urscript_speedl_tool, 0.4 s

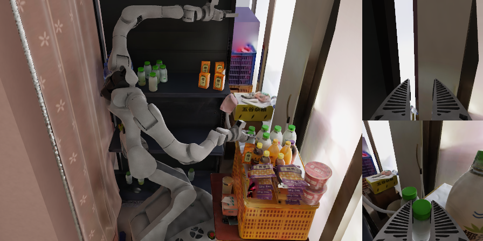R 456 1237 1651, 70 41 58, 64 -1 -77, 43. L 326 575 2033, 84 16 52, 53 0 -85, 58. Camera 1661, 0 56 83, 100 0 0

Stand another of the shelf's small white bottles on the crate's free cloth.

speedl(in_tool([0.001, 0.000, 0.000, 0.02, 0.02, 0.00]), a=5) # right
rq_move(128) # right
speedl(in_tool([0.000, 0.000, 0.000, 0.00, 0.00, 0.00]), a=5) # left
rq_move(129) # left
